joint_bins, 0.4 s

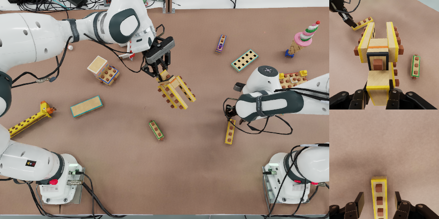R joints 15 -6 25 -165 28 150 31, 220 -310 50, -23 7 -97, -27 -96 -1, 56. L joints -12 13 -34 -109 -24 117 105, 355 39 263, -37 -34 -87, -67 75 0, 32. Camera -89 23 1038, 35 1 -94, 0 -100 -1

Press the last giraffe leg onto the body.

129 138 129 128 129 138 128 158 128 128 128 128 128 128 128 1
